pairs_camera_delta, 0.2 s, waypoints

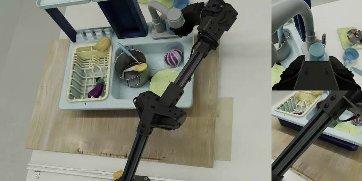R 121 -182 789, -49 -8 87, 49 -85 20, 47. Camera 814, -28 -37 -88

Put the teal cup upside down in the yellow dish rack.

position x=-18 y=-8 z=+9 rotation rx=+0.0 ry=-0.5 rz=-0.5 grip=+1
